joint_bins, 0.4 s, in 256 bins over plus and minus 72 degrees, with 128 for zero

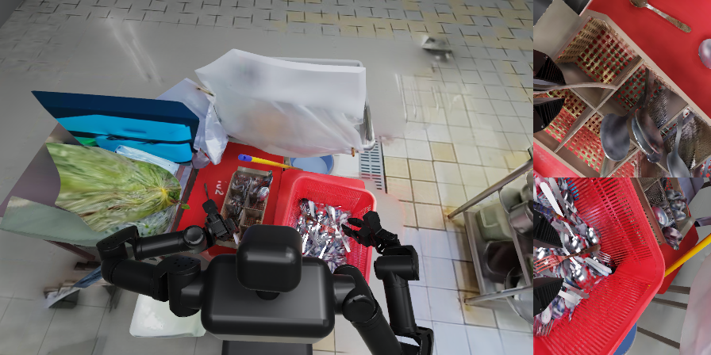R joints 39 -32 -39 -147 -16 53 55, 319 -322 254, 58 48 -66, 64 -77 0, 31. L joints -44 71 -78 -144 137 -18 69, 298 161 168, 23 -16 -96, 51 -82 26, 14. Camera -113 2 1386, 50 2 -87, 4 -100 0

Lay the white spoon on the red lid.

128 128 128 128 128 128 128 86 141 153 115 121 80 127 119 0
